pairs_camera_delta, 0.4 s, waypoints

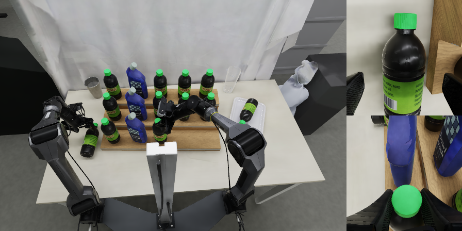R -68 27 900, -72 33 61, 9 -83 56, 31. L -453 69 1009, 20 54 82, 98 -10 -17, 87. Camera 976, 0 -56 -83

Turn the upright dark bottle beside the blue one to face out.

R: position x=-8 y=-15 z=-16 rotation rx=+1.3 ry=-8.1 rz=-6.2 grip=-29 | L: position x=+0 y=+0 z=+0 rotation rx=-0.1 ry=-0.1 rz=+0.0 grip=+1
